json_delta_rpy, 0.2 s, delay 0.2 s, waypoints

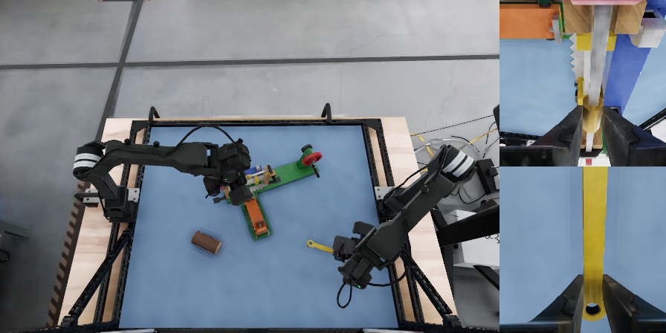R -167 -304 58, 1 0 -100, 94 -33 1, 13. L 65 36 161, 19 -47 -86, 94 34 2, 13. Camera -301 10 1031, 42 1 -91, 0 -100 -1

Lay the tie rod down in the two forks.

{"right": {"position": {"x": -0.3, "y": 0.0, "z": -0.1}, "rotation": {"roll": 0.0, "pitch": 0.1, "yaw": -0.5}, "grip": 0.00}, "left": {"position": {"x": 0.1, "y": -0.1, "z": -2.9}, "rotation": {"roll": 0.2, "pitch": 0.1, "yaw": 0.3}, "grip": 0.00}}
